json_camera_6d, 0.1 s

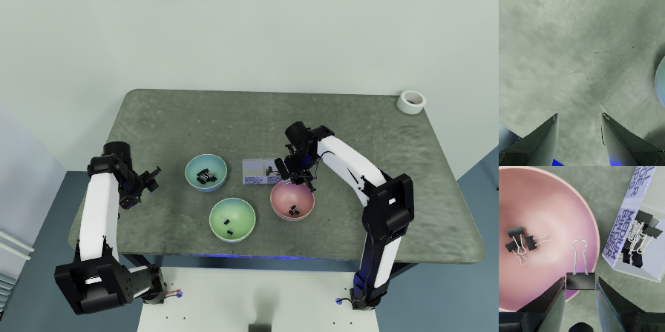R 147 39 952, -12 47 87, -36 -84 41, 24. L -310 90 854, 0 35 94, 76 -61 23, 35. Camera 922, 1 -56 -83
{"right": {"position": [0.147, 0.039, 0.952], "rotation": [-0.927, 0.260, -0.271, -0.355, -0.841, 0.408], "gripper": 0.024}, "left": {"position": [-0.310, 0.090, 0.854], "rotation": [-0.652, -0.710, 0.266, 0.758, -0.610, 0.230], "gripper": 0.035}}

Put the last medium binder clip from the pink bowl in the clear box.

{"right": {"position": [0.130, 0.020, 0.965], "rotation": [-0.835, 0.377, -0.401, -0.520, -0.780, 0.349], "gripper": 0.000}, "left": {"position": [-0.310, 0.090, 0.854], "rotation": [-0.650, -0.712, 0.266, 0.760, -0.609, 0.228], "gripper": 0.034}}
